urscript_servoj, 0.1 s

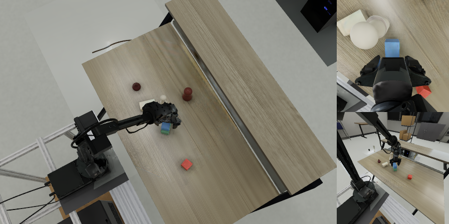R joints 2 8 29 -1 53 -50, 285 6 65, 0 0 -100, 77 -63 0, 49. Camera 150 -235 1105, 15 25 -96, 87 -49 1
servoj([0.0347, 0.1313, 0.5114, -0.0174, 0.9182, -0.8787])
rq_move(5)

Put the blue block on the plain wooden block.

servoj([0.0315, 0.1678, 0.5352, -0.0156, 0.8616, -0.8823])
rq_move(0)
